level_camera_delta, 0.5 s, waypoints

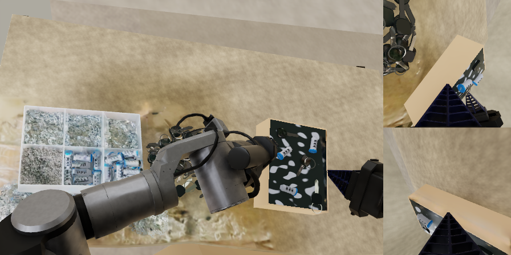R 608 770 321, -26 74 62, 2 65 -76, 0. L 441 772 331, 65 64 41, 42 -75 51, 0. Camera 870, 31 85 42, 94 -34 0

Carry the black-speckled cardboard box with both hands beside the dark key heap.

R507531475498499502500 L529525466498507495500
